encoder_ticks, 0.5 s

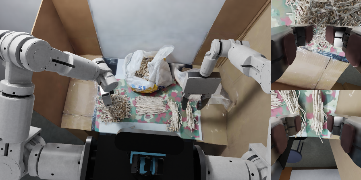R joints 39 99 87 83 8 60 -3, 359 -271 132, -23 -4 -97, 1 -100 4, 70. L joints 148 -99 -115 -99 -145 29 17, 377 206 62, 0 0 -100, -95 -30 0, 37. Camera -27 34 1266, 38 1 -93, 8 -100 2
2487,3175,3037,2992,2135,2725,2013,70,3727,918,734,918,400,2380,2242,37

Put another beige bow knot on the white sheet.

2487,3175,3037,2992,2135,2725,2013,70,3727,918,734,918,399,2380,2242,39
